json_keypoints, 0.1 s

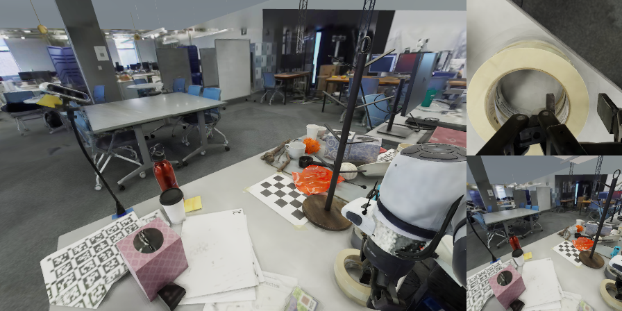R 436 95 47, 0 0 -100, -57 82 0, 47. Camera 428 455 517, 71 -54 -46, -63 -78 -5
{"arm": {"points": [436.7, 95.0, 166.8, 455.4, 67.6, 46.8, 417.5, 122.6, 46.9]}}

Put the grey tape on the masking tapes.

{"arm": {"points": [435.6, 92.2, 189.6, 454.5, 65.0, 69.6, 416.4, 119.8, 69.7]}}
